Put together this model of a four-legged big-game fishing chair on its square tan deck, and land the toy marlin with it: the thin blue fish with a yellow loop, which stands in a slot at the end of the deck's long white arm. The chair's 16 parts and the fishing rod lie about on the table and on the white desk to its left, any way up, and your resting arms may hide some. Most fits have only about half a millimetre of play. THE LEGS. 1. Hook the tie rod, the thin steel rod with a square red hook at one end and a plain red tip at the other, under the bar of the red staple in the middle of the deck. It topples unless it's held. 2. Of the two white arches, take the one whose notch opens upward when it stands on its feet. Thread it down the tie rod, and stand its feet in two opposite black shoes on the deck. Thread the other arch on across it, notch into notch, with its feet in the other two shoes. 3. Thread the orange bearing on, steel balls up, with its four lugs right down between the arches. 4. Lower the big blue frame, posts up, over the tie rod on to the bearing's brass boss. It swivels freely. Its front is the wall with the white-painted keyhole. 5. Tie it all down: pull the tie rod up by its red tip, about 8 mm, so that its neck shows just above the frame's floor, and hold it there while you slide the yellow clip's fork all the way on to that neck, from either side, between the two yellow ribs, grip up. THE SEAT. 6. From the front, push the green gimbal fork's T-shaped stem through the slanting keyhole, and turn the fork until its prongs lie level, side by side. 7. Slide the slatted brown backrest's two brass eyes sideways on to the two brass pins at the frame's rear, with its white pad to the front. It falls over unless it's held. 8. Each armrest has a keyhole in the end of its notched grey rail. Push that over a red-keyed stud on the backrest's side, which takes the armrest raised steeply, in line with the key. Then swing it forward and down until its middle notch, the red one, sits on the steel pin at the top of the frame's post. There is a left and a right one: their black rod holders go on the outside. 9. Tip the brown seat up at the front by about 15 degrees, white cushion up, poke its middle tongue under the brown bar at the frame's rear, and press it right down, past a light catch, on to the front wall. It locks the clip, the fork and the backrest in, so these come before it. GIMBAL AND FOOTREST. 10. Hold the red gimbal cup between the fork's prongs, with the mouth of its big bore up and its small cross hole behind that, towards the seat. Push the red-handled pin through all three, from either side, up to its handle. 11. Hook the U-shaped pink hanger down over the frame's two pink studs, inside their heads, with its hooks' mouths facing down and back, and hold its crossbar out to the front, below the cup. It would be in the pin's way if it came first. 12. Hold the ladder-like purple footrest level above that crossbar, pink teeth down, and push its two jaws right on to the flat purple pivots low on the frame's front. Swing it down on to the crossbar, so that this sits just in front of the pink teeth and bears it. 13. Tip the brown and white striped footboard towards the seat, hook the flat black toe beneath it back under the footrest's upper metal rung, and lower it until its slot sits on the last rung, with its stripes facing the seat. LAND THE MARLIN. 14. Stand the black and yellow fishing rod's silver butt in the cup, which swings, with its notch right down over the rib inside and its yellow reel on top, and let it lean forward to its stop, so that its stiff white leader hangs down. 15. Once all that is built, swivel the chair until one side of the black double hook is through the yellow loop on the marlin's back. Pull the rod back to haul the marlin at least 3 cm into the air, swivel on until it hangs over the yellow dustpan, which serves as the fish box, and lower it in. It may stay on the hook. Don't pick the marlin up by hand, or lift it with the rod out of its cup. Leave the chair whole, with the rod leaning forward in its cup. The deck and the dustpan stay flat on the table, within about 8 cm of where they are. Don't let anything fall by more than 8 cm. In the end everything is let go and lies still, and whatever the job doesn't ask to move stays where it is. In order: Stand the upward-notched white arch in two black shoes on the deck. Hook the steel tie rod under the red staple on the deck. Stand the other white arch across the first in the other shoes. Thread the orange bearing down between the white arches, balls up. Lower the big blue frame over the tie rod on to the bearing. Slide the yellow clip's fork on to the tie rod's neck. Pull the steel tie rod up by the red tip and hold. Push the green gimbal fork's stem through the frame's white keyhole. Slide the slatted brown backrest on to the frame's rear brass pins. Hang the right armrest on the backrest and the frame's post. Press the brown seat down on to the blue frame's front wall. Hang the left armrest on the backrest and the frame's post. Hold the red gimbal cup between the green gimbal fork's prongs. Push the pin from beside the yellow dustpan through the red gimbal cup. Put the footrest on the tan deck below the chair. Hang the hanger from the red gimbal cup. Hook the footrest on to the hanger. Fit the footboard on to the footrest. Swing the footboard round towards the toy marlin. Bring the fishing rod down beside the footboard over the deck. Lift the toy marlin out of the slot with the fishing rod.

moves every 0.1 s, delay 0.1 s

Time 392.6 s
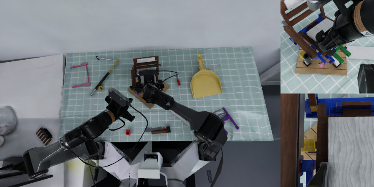C572 R497724334494587548600502508083 L479685302548565559578500437000

R498503508
R499503507
R499503507
R498503507
R499503507
R499503507
R499503507
R498503507
R499503507
R499503507
R498503507
R498503507
R499503507
R499503507
R499501505
R499499502500499500490
R500498500
R500496498499499499490
R500496498
R500497498
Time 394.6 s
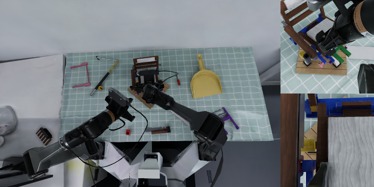C572 R497724334495587548600501509083 L479685302548565559578500437000

R500497498
R500497498
R500497498
R500497498
R500497498
R500497498
R500498499
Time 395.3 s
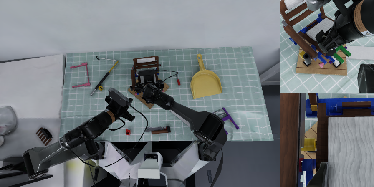C572 R497724333495587548600501509084 L479685302548565559578500437000

hold
hold
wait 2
R500503500
R499506499501500501490
R498506500
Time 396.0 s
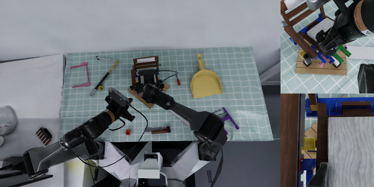C572 R498724333495588548600501509084 L479685302548565559578500437000

R498505502
R499503502
R500503502
R500503502
R501503502
R501504502
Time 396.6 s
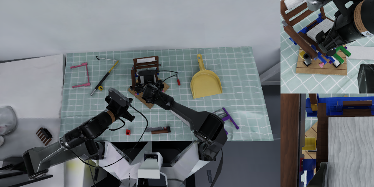C572 R497724333494588548600502509084 L479685302548565559578500437000

R501503502
R500503502
R500503501
R499503501
R498503502
R498503502
R499502502
R500502502
R501502502
R501502502
R502503503
R501503504501500500490
R501503506
R500503507502500500490
R499504508
R500504508
R500503508
R500503507
R500503507
R499503508
R500503508
R500503507
R500503507
R500503507
R499503507
R500503507
R500503507
R500503507
R499503506
R499503507
R499503507
R500501504
R500499502500500500490
R500498500499501499490
R501496497
R501496498
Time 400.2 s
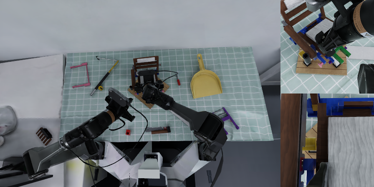C572 R497724334494587549600501509084 L479685302548565559578500437000

R501497498
R501497498
R501497498
R501497498
R501497498
R501497498
R501498498
R501498498
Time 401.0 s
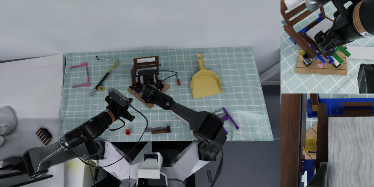C572 R497724334495587549600501508084 L479685302548565559578500437000

R501499498
hold
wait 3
R499502499
R500505498501500501490
R500505500
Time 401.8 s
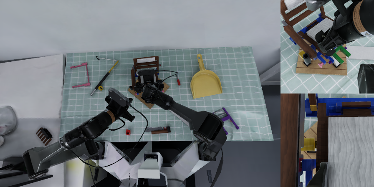C572 R497724333496588548600500508084 L479685302548565559578500437000

R499505501
R499503502
R499503501
R499503501
R499503501
R500503502
R501503502
R501503502
R501503501
R500503501
R499503502
R498503502
R497503502
R497503502
R497502502
R498502502
R500502503
R499503504
R499503505501500500490
R499503507502500501490
R498503508
R499504508
R499503507
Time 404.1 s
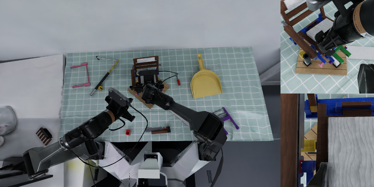C572 R497724334495587549600502507084 L479685302548565559578500437000

R499503507
R499503507
R499503507
R499503507
R499503507
R499503507
R499503507
R499503506
R499503507
R499503507
R499503507
R500501504
R500499501500498499490
R500498499499498499490
R501496497498497499490
R500496497
R500496498
R500497498
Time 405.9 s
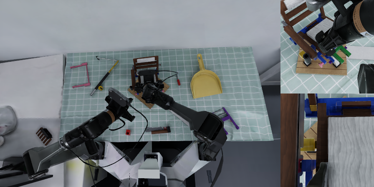C572 R497724334495587548600501509084 L479685302548565559578500437000

R500497498
R500497498
R499497498
R500497498
R499497498
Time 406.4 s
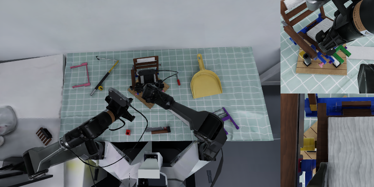C572 R497724334495588548600501510084 L479685302548565559578500437000

R500498498
R501499498
R501499498
R501499498
R501499498
R501499498
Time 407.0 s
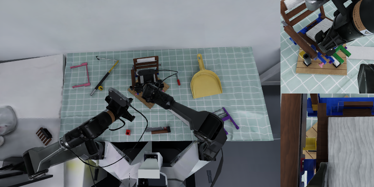C572 R497724334494588547600501510084 L479685302548565559578500437000

hold
hold
hold
hold
hold
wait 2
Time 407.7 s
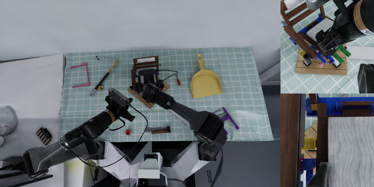C572 R497723333495588547600501509084 L479685302548565559578500437000

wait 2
R500504500501500500490
R499507499502500500490
R499507500
R498505502
R498504502
R497504502
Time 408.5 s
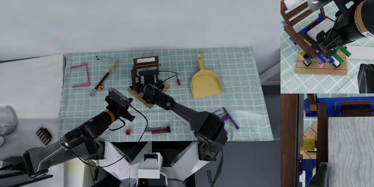C572 R498724333495587548600502508084 L479685302548565559578500437000

R498504502
R498503502
R498503502
R499504503
R500504503
R500504502
R500504501
R499504501
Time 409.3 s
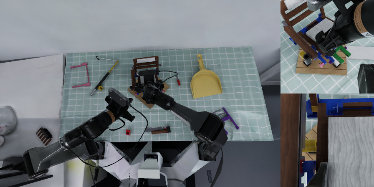C572 R497724334494587549600502509084 L479685302548565559578500437000

R499503501
R498503501
R498503501
R498502501
R499502502
R500502502
R500502503
R499503504501500500490
R499503505
R499503506
R499502504
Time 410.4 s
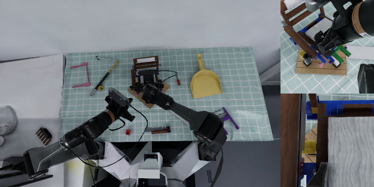C572 R497725335495586550600501509084 L479685302548565559578500437000

R499502503
R500502502
R500502502
R500502502
R500502501
hold
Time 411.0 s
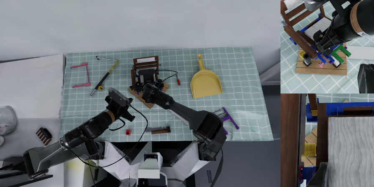C572 R497725336494586550600501509084 L479685302548565559578500437000

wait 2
R500503500503500500490
R500504500506500500490
R500506499508500501490
R501505498508500500490
R501504497507500501490
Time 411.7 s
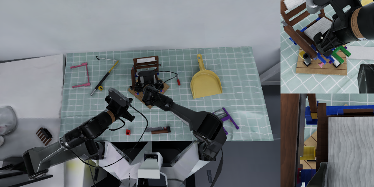C572 R497726336494583555600501509084 L479685302548565559578500437000

R500504497506499501490
R500503498505499501490
R500503498504500501490
R500502498503500500490
R501502498503500500490
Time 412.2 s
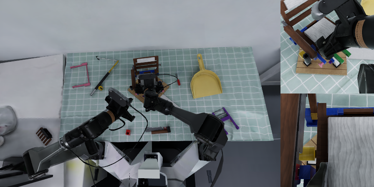C572 R497728335494579561600501509084 L479685302548565559578500437000

R501503498503499500490
R500503498504499501490
R501504498504499501490
R502504499504500500490
R501505499505500500490
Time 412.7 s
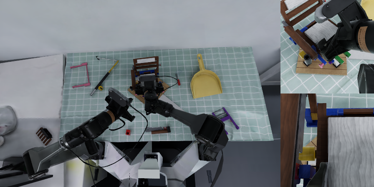C572 R497728335493576565600501509084 L479685302548565559578500437000

R501507498505500500490
R501508498506500500490
R501510498506500500490
R502509498504499500490
R502509498
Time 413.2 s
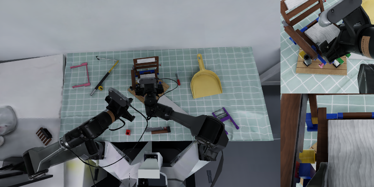C572 R497728335493570571600501509084 L479685302548565559578500437000

R501509498
R501509498
R501509498
R502510498
R501509498
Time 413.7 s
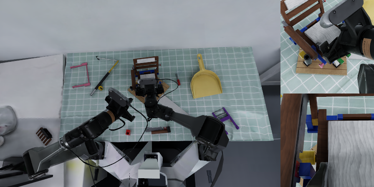C572 R497728335492569572600501510084 L479685302548565559578500437000

R501509498
R501509498
R501509498
R501509498
R501509498
R501509498
R502508499504500500490
R502507499508500501490
R501508498509500501490
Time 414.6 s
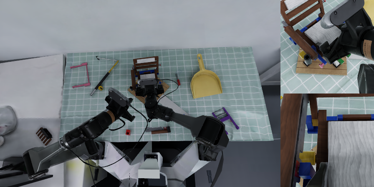C572 R497728335491565575599502510084 L479685302548565559578500437000

R500509497507500501490
R501510497504501500490
R502509498503501499490
R503507498
R502507498
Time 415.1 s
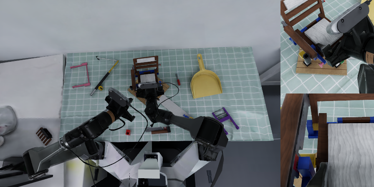C572 R497729335490559580599503510084 L479685302548565559578500437000

R502506498
R502506498
R501506498
R501506498
R502506499
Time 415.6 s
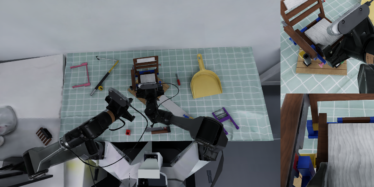C572 R497729335490558581599503510084 L479685302548565559578500437000

R501505499
R501505499
R501504499
R501504499
R501504499
R501503499
R501503499
R501503499
R501503499
R501503499
R501503499
R501503499
R501503499
R501503499
R501503499
R501503499499500500514
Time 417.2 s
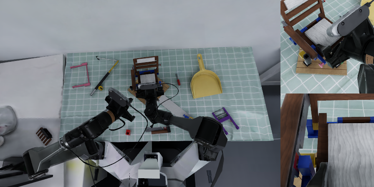C572 R497730335491558581599502510084 L479685302548565559578500437000

R501503499499500500507
R501503499499500500505
R501497501
R501497501
R501497501
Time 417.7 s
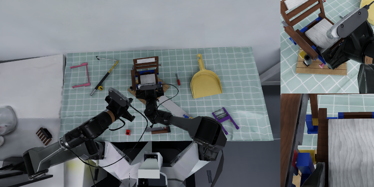C572 R497731334491559580599502510090 L479685302548565559578500437000

R501491497502500500500
R502486494
R502480485
R504474476
R503474481503500501500
R502474492505500501500
R502475501506501501500
R502476503505501501500
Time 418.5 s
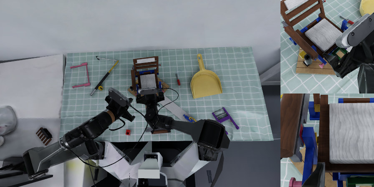C572 R497731327491562578599501510090 L479685302548565559578500437000

R501477503505501502500
R501477503505500502500
R500480503505500502500
R499486503504500501500
R498491502
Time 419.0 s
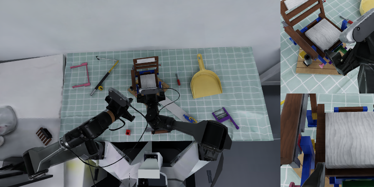C572 R499726327492559580600502509090 L479685302548565559578500437000

R498495502
R498497501
hold
hold
hold
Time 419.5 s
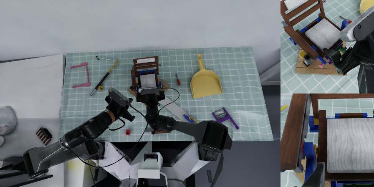C572 R498725328491558581600502510090 L479685302548565559578500437000

hold
R501494493496500501500
R502487486494500502500
R502486483487501503460
R502489485482501504460
R499493487478499506460
R496495489477497508460
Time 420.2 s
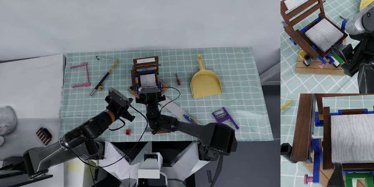C572 R498719323488569571599507509044 L479685302548565559578500437000

R492497490478494510460
R488499489478492511473
R487503488479490512492
R486507487480489512500
R483518490482490513500
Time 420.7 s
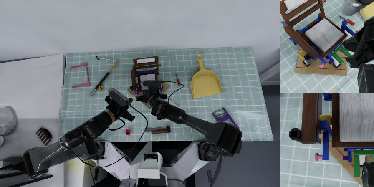C572 R496719318474585546597522514000 L479685302548565559578500437000

R479526494484491514500
R478533502490494511500
R480541507494497506500
R483532509497500502500
R486519508
